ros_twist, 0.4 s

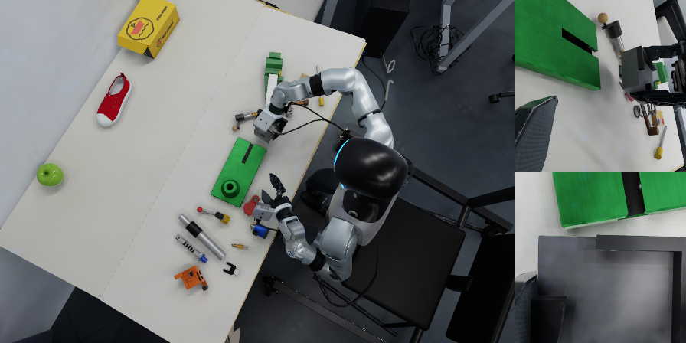R 322 -99 54, 5 51 -86, 99 -12 -1, 64. L 227 68 110, 77 -56 -31, -3 -51 86, 80. Camera 156 274 1159, 11 -21 -97, -88 -47 0

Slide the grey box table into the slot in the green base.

right_twist: {linear: {x: 0.019, y: 0.028, z: -0.031}, angular: {x: 0.00, y: -0.01, z: 0.22}}
right_gripper: {position: 0.024}
left_twist: {linear: {x: 0.000, y: 0.000, z: 0.000}, angular: {x: 0.00, y: 0.00, z: 0.00}}
left_gripper: {position: 0.080}
